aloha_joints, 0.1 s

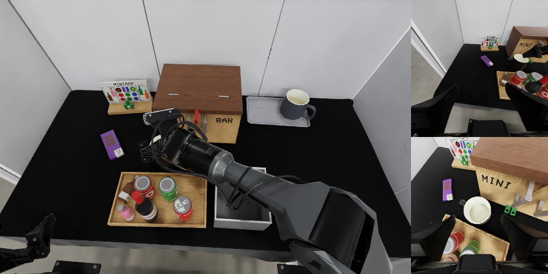R joints 54 111 -88 -22 41 46, 341 67 140, 54 32 -78, 39 -92 -11, 97. L joints 1 0 -29 2 64 -5, 109 319 198, 84 7 -53, 10 -99 2, 99. Camera 21 -49 638, 57 1 -82, 2 -100 0
[0.010, 0.001, -0.513, 0.041, 1.112, -0.083, 1.00, 0.941, 1.929, -1.543, -0.390, 0.713, 0.811, 0.99]

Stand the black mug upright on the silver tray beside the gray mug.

[0.010, 0.001, -0.513, 0.041, 1.112, -0.083, 1.00, 0.956, 1.955, -1.523, -0.452, 0.661, 0.794, 1.00]
